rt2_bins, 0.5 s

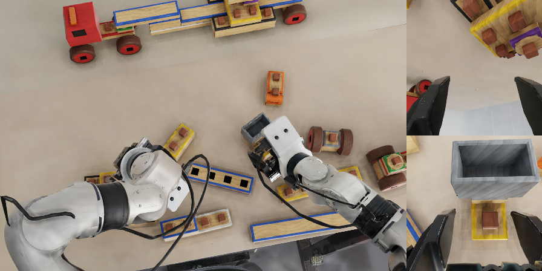R 334 -125 31, 59 38 -71, 54 -84 -1, 55. L 300 132 112, 32 38 -87, -76 65 1, 61. Camera 70 17 929, 31 -3 -95, -10 -100 0

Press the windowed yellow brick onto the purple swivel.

0 130 129 124 128 127 127 255 128 128 128 128 128 128 62
